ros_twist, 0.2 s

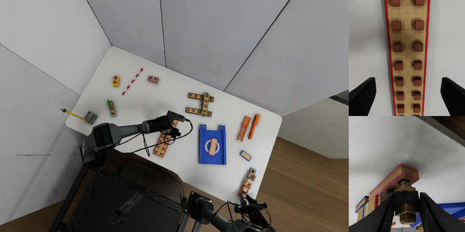R 129 -513 51, 43 36 -83, -51 85 10, 28. L 280 11 85, 1 0 -100, 2 -100 0, 77. Camera 153 -96 1151, 20 10 -97, 42 -91 0

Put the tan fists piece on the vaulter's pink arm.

right_twist: {linear: {x: 0.001, y: 0.000, z: -0.018}, angular: {x: 0.00, y: 0.00, z: 0.00}}
right_gripper: {position: 0.000}
left_twist: {linear: {x: 0.000, y: 0.000, z: 0.000}, angular: {x: 0.00, y: 0.00, z: 0.00}}
left_gripper: {position: 0.078}
